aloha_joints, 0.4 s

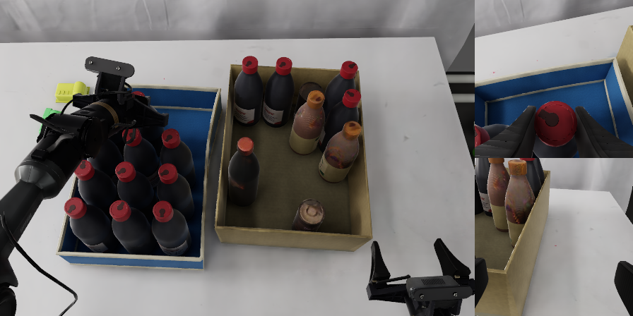R joints 4 2 1 -5 19 4, 180 -294 166, 97 2 -26, 3 -100 2, 100. L joints -13 97 -70 -6 21 5, 457 170 210, 72 -20 -66, -27 -96 -1, 30. Camera -3 0 865, 46 -2 -89, -2 -100 1
[-0.229, 1.685, -1.220, -0.096, 0.364, 0.093, 0.30, 0.068, 0.029, 0.012, -0.090, 0.337, 0.077, 1.00]

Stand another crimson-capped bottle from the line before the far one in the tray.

[-0.227, 1.711, -1.217, -0.098, 0.363, 0.087, 0.00, 0.068, 0.029, 0.012, -0.090, 0.337, 0.077, 1.00]
